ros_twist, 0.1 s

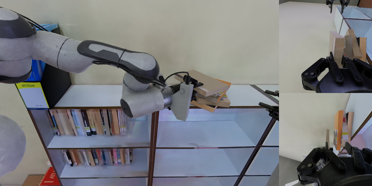R 371 -518 397, 75 66 1, 1 0 -100, 55. L 431 -269 416, 45 -89 -1, -4 -1 -100, 24. Camera -135 0 715, 87 -2 -50, -2 -100 1

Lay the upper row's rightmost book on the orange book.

right_twist: {linear: {x: 0.000, y: 0.000, z: 0.000}, angular: {x: 0.00, y: 0.00, z: 0.00}}
right_gripper: {position: 0.055}
left_twist: {linear: {x: 0.013, y: -0.028, z: -0.005}, angular: {x: 0.04, y: -0.05, z: 0.02}}
left_gripper: {position: 0.000}
